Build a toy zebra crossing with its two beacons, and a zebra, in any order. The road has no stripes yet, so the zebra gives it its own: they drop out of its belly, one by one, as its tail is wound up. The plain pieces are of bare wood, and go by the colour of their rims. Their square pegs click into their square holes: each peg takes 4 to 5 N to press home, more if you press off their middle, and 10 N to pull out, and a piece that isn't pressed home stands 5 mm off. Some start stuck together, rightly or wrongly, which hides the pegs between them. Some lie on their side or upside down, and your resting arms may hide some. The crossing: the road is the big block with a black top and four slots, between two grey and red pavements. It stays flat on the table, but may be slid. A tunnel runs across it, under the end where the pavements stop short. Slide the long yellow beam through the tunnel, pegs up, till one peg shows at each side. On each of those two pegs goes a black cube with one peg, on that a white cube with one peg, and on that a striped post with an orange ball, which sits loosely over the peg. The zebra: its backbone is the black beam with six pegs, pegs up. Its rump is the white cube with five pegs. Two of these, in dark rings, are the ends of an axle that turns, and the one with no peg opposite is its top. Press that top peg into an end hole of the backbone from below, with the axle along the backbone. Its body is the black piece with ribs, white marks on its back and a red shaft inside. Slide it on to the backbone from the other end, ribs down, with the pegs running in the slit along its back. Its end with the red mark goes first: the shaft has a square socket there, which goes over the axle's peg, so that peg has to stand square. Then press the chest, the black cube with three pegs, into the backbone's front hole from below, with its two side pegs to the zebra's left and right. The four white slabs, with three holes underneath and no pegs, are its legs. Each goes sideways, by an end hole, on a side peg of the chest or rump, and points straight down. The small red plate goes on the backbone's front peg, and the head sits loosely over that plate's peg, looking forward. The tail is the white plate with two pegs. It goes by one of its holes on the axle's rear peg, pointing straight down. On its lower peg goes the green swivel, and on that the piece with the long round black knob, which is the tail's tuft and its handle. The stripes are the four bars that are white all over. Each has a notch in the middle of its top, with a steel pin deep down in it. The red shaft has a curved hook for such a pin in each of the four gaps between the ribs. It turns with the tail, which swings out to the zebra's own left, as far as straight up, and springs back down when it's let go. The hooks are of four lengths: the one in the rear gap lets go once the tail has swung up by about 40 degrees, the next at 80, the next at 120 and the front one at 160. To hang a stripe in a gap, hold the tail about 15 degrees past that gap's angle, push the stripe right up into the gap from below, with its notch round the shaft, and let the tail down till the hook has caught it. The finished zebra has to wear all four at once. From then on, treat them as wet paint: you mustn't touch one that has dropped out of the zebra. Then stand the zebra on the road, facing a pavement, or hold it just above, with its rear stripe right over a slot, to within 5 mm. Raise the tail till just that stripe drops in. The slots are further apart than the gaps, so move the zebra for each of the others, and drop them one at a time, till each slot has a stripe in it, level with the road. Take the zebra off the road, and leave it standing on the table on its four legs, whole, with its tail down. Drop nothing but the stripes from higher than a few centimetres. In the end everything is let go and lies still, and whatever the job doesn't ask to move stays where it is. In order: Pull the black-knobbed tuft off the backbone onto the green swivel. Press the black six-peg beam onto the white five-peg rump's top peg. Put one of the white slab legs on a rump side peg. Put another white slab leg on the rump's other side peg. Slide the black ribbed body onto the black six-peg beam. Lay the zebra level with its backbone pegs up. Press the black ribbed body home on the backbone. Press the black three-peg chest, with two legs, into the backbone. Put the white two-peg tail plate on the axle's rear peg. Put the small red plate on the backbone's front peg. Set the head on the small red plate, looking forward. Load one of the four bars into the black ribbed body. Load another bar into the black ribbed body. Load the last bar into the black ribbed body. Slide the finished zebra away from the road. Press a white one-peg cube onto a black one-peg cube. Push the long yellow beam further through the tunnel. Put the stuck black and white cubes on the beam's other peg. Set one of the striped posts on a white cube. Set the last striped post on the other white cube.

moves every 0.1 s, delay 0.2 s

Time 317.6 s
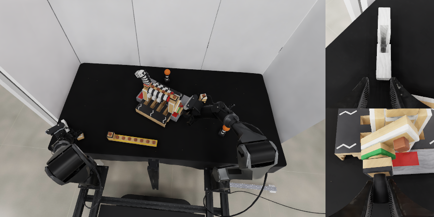C561 R533712360445577533553501585017 L383730332463579550581500559025

L500496505
L501497504
L501498503
L501499502
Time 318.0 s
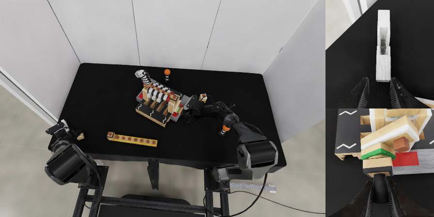C561 R533712360445577533553501585017 L383729333463578551581500559025

hold
hold
hold
L499500502500501500500
